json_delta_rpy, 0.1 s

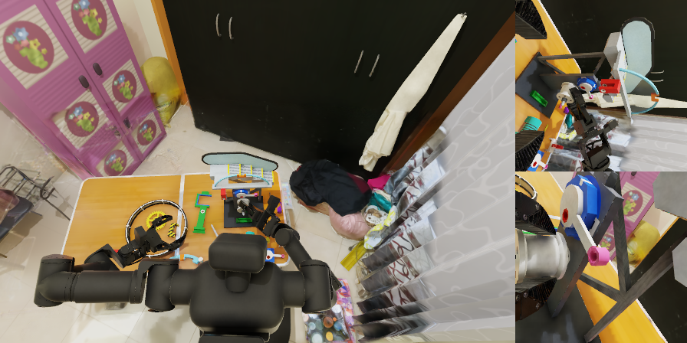R 492 12 150, 67 54 -51, 4 -71 -70, 56. L 301 282 325, 63 -73 -28, -76 -65 0, 105. Camera -142 -42 1521, 52 -1 -85, 2 -100 2

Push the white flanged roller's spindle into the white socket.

{"right": {"grip": 0.75}, "left": {"grip": 0.99}}
